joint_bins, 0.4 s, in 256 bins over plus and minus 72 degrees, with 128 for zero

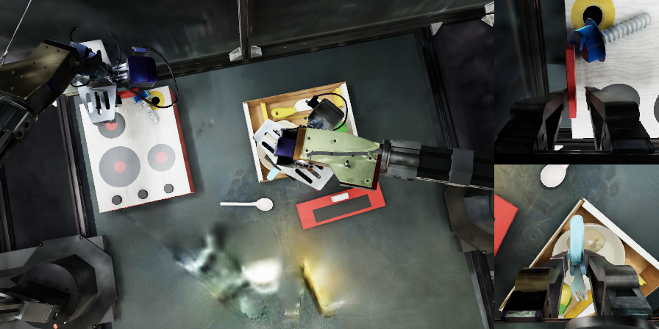R joints -21 25 -8 0 71 119, 171 -29 92, 0 2 -100, 77 63 1, 15. L joints 63 17 8 1 64 62, 369 288 80, 2 0 -100, -100 0 -2, 17. Camera 131 54 767, 7 -2 -100, -19 -98 0

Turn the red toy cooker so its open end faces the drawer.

117 127 129 127 128 139 0 128 128 128 128 128 128 0
